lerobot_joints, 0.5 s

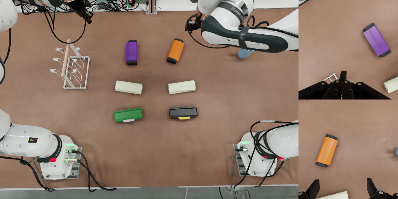R joints 18 1 18 -115 -18 124 48, 511 -217 323, 28 -12 -95, -6 -99 11, 88. L joints -7 10 -9 -107 -4 125 21, 617 346 295, 12 -14 -98, -56 -83 5, 0. Camera -97 36 1024, 35 0 -94, -1 -100 -1
{"right_j1.pos": 17.9, "right_j2.pos": 0.8, "right_j3.pos": 18.0, "right_j4.pos": -115.2, "right_j5.pos": -18.4, "right_j6.pos": 123.9, "right_j7.pos": 48.5, "right_grip.pos": 99, "left_j1.pos": -7.4, "left_j2.pos": 10.2, "left_j3.pos": -8.9, "left_j4.pos": -106.9, "left_j5.pos": -3.8, "left_j6.pos": 125.2, "left_j7.pos": 20.6, "left_grip.pos": 0}

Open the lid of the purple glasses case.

{"right_j1.pos": 22.4, "right_j2.pos": 8.9, "right_j3.pos": 20.1, "right_j4.pos": -110.8, "right_j5.pos": -27.0, "right_j6.pos": 126.3, "right_j7.pos": 60.4, "right_grip.pos": 99, "left_j1.pos": -7.1, "left_j2.pos": 13.2, "left_j3.pos": -10.7, "left_j4.pos": -109.6, "left_j5.pos": -7.0, "left_j6.pos": 132.6, "left_j7.pos": 29.2, "left_grip.pos": 0}
